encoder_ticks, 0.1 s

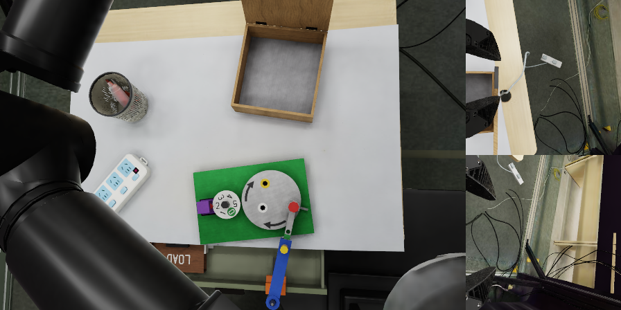R joints 8 -8 -19 -116 11 44 43, 486 -335 195, 79 22 -57, 27 -96 0, 92. L joints -66 56 -61 -84 112 66 41, 543 310 268, 38 -6 -92, -16 -99 0, 51. Camera 147 216 865, 10 17 -98, 3 -99 -17
2134,1962,1832,728,2171,2552,2532,92,1296,2687,1357,1091,3319,2794,2518,51

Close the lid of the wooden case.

2134,1962,1832,728,2171,2552,2532,92,1298,2687,1356,1091,3315,2792,2515,18
